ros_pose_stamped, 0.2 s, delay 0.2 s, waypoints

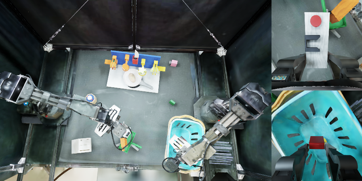R -177 -269 140, 27 -19 -94, -65 -76 -3, 31. L -97 85 162, -11 -28 -95, -83 56 -7, 40. Camera -192 -20 1043, 30 0 -95, 3 -100 1
right_pose: {position: {x: -0.1774, y: -0.2694, z: 0.1399}, orientation: {x: 0.924, y: -0.344, z: 0.161, w: 0.043}}
right_gripper: {position: 0.0315}
left_pose: {position: {x: -0.0973, y: 0.0850, z: 0.1617}, orientation: {x: 0.460, y: -0.875, z: 0.099, w: 0.115}}
left_gripper: {position: 0.0399}

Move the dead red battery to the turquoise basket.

right_pose: {position: {x: -0.1772, y: -0.2731, z: 0.1289}, orientation: {x: 0.925, y: -0.338, z: 0.166, w: 0.052}}
right_gripper: {position: 0.0000}
left_pose: {position: {x: -0.0971, y: 0.0845, z: 0.1613}, orientation: {x: 0.462, y: -0.873, z: 0.102, w: 0.116}}
left_gripper: {position: 0.0000}
